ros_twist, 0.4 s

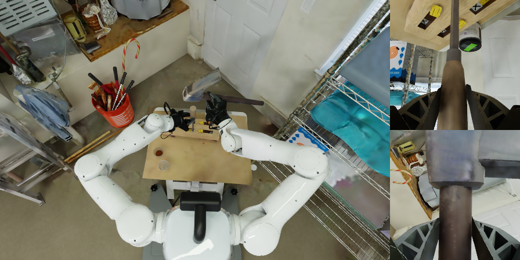R 580 -38 389, 89 45 3, 12 -31 94, 33. L 555 32 223, 50 -71 -49, 81 59 -2, 30. Camera -31 25 1220, 45 -1 -89, 3 -100 2

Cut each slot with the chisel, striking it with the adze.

right_twist: {linear: {x: 0.009, y: -0.004, z: -0.102}, angular: {x: -0.36, y: -0.06, z: 0.01}}
right_gripper: {position: 0.000}
left_twist: {linear: {x: -0.001, y: 0.000, z: 0.000}, angular: {x: 0.00, y: 0.00, z: 0.00}}
left_gripper: {position: 0.000}
